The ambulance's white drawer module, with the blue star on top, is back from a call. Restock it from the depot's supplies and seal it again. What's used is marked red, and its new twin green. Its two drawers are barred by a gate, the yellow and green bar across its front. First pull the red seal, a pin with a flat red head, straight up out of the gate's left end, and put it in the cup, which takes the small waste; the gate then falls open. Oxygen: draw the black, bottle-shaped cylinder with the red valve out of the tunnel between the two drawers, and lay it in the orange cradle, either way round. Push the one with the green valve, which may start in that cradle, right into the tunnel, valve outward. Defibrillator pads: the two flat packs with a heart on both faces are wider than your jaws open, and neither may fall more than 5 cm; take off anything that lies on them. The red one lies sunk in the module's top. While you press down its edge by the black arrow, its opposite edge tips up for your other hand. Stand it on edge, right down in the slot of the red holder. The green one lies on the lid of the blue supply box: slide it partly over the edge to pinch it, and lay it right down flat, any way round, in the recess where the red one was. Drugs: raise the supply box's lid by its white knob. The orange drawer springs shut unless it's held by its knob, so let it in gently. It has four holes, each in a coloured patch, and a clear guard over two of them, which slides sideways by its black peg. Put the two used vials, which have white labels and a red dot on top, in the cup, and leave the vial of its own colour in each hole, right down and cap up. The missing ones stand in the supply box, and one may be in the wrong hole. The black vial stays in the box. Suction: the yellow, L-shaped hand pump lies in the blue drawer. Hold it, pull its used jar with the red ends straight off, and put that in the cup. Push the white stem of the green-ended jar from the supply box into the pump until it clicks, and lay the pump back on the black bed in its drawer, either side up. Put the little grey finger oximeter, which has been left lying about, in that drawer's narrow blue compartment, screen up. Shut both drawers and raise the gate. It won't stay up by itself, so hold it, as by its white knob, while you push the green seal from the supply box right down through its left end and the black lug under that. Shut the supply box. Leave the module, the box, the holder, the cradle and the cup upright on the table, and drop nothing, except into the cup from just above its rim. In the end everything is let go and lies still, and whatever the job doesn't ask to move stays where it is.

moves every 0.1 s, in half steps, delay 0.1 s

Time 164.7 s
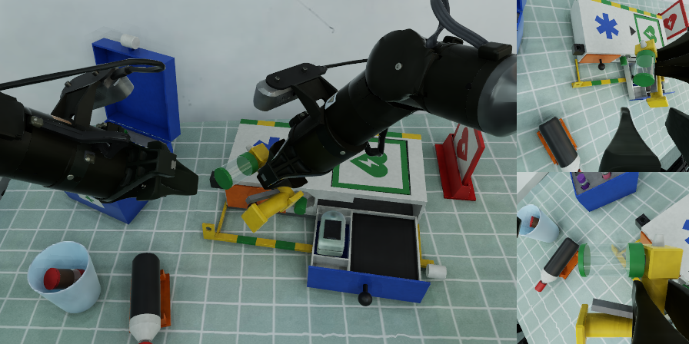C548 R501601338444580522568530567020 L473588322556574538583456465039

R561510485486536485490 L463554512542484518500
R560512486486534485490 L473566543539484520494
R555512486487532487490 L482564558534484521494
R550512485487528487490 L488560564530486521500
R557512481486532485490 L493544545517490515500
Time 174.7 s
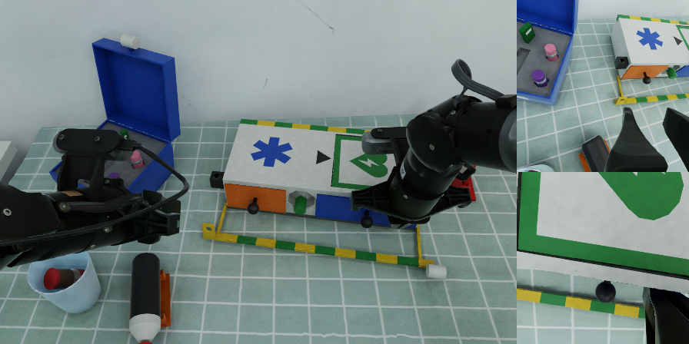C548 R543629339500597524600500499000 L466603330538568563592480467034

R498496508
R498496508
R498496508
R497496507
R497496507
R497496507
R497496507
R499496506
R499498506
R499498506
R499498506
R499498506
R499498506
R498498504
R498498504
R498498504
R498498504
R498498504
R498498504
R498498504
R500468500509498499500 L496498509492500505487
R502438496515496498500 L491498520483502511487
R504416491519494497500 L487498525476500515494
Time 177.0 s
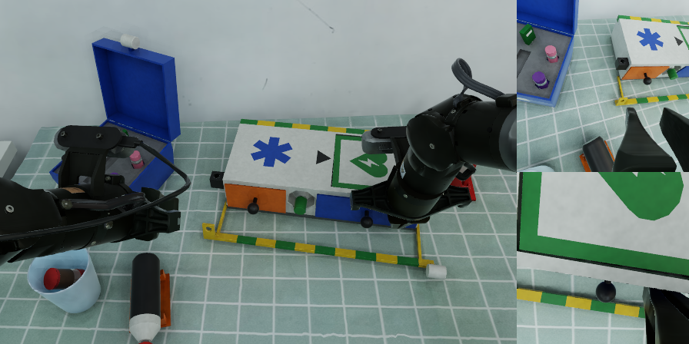C548 R543626340500597526600501499000 L467602332537570561592482466022

R492420491529490494500 L482502528470500519500
R483436487536488489500 L477504531463500521500
R460482473528488485534 L476504529463500521500
R443524458518490479534 L477506524463500521500
R444542457512494481523 L478504518468498518500
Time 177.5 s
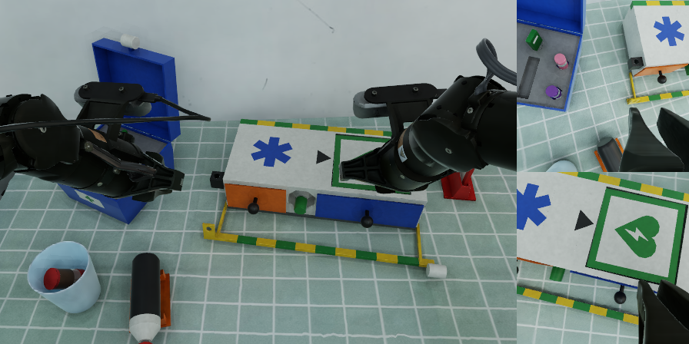C548 R536611344496585553600500507020 L464602339528584546593487467022

R447548460513496480500 L484504508479498511500
R448550462514496477500 L487504499487498506500
R457548466514498477500 L492504495494498502500
R457546470517498475500 L492504495
R456542476522500474500 L493502497
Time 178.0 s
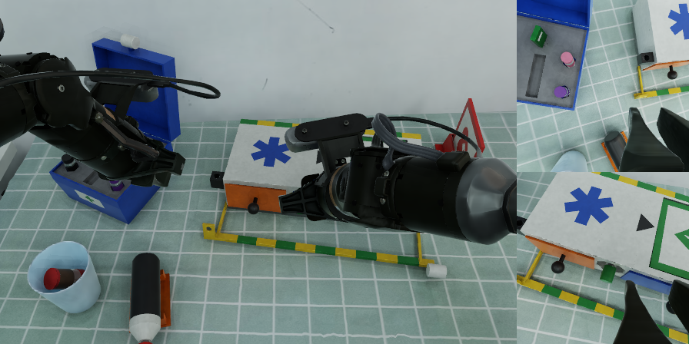C548 R517614342494575566599495515033 L463602342523590537594490467022

R463538479523502476500 L493502497
R463528486527504476500 L495502496
R466522491530504476500 L498502497
R470518493530506476500
R491512494523508481500
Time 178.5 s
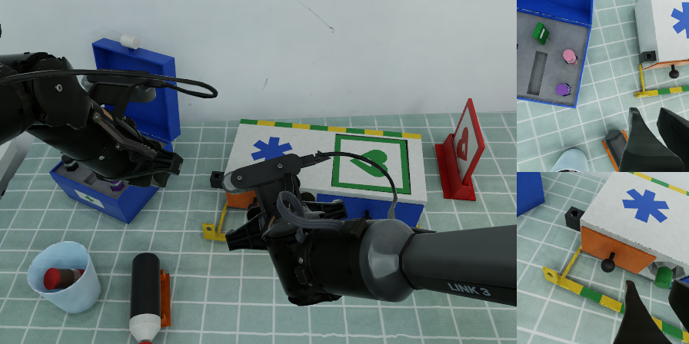C548 R501620339492564577597486521033 L462602341522590536594490468022

R500508496522508482500
R502506496520508483500
R504506500520510483500
R507506496520508483500
R511504495518510484500
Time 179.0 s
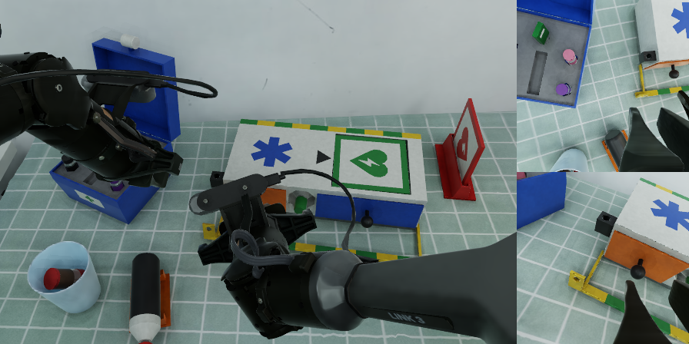C548 R493622339492556582596481523033 L462602341522590536594490468022

R514502496518510484500
R517500497516510485500
R517500497516510485500
R517498497516510485500
R521498496515510486500
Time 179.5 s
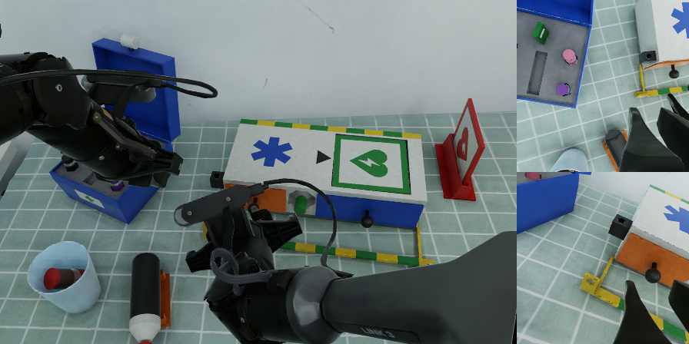C548 R489623339491552585595478523033 L462602341522590536594490468022

R527496497513512487500
R531496497511512488500
R533496496510512486500
R533496496510512486500
R533496496510512486500
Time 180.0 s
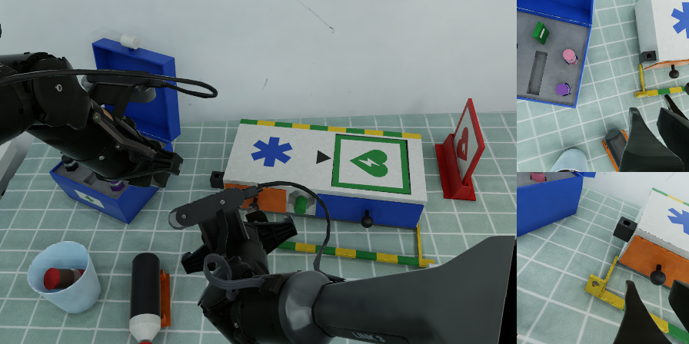C548 R488623339492550586595477522033 L462602341522590536594490468022

R531498497509510487500
R528500499508508490500
R523500502505506492500
R514500503502504496500
R506500501
